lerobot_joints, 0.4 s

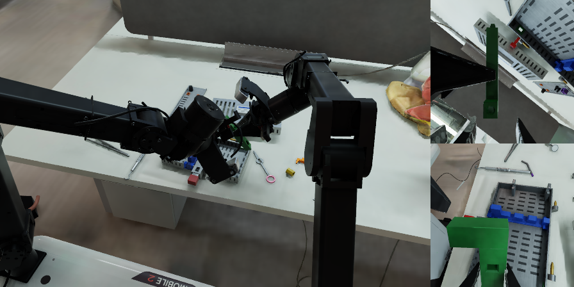R joints 14 129 117 -75 -52 -81, 394 -51 129, -21 76 -61, 98 18 -12, 19. L joints -59 98 70 -13 -40 109, 342 -16 166, 84 -16 -51, -22 77 -60, 34. Camera -213 -181 690, 68 21 -70, 30 -95 0
{"right_j1.pos": 14.4, "right_j2.pos": 129.0, "right_j3.pos": 116.6, "right_j4.pos": -75.3, "right_j5.pos": -52.1, "right_j6.pos": -81.1, "right_grip.pos": 21, "left_j1.pos": -58.8, "left_j2.pos": 97.9, "left_j3.pos": 70.3, "left_j4.pos": -12.6, "left_j5.pos": -39.8, "left_j6.pos": 108.9, "left_grip.pos": 39}

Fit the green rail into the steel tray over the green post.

{"right_j1.pos": 14.3, "right_j2.pos": 128.7, "right_j3.pos": 116.6, "right_j4.pos": -75.7, "right_j5.pos": -52.1, "right_j6.pos": -81.0, "right_grip.pos": 0, "left_j1.pos": -58.9, "left_j2.pos": 97.5, "left_j3.pos": 70.5, "left_j4.pos": -11.6, "left_j5.pos": -39.1, "left_j6.pos": 109.9, "left_grip.pos": 40}
